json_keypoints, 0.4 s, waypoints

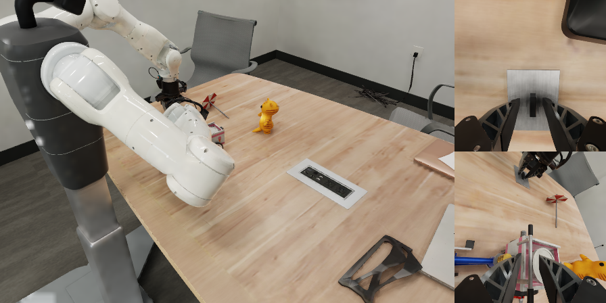R 381 -55 113, 60 53 -60, 76 -14 64, 22. L 492 264 16, -1 2 -100, 100 3 -1, 29. Camera -241 -856 752, 56 59 -58, 72 -69 0
{"right": {"points": [308.3, -118.0, 185.3, 364.9, -51.9, 100.0, 396.4, -57.6, 126.7]}, "left": {"points": [492.3, 261.9, 136.5, 516.2, 264.4, 16.3, 466.9, 262.9, 16.6]}}

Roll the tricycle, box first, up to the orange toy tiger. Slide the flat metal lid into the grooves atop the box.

{"right": {"points": [308.8, -118.6, 184.9, 374.2, -53.9, 107.1, 389.3, -56.9, 119.9]}, "left": {"points": [491.9, 261.8, 136.6, 502.9, 262.5, 16.7, 482.9, 261.9, 16.6]}}
